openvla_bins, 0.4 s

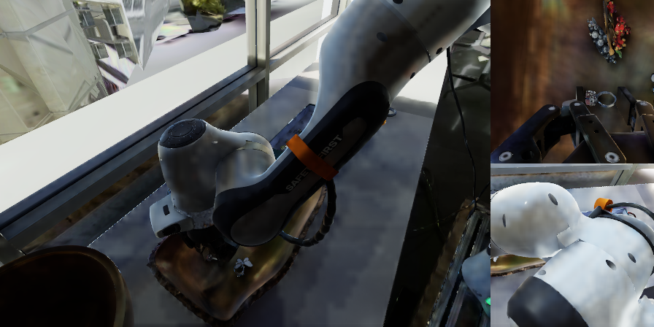R -73 214 596, 4 75 66, 93 22 -31, 38. Camera 574, -4 -75 -66

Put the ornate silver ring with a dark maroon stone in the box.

129 126 126 128 128 128 0
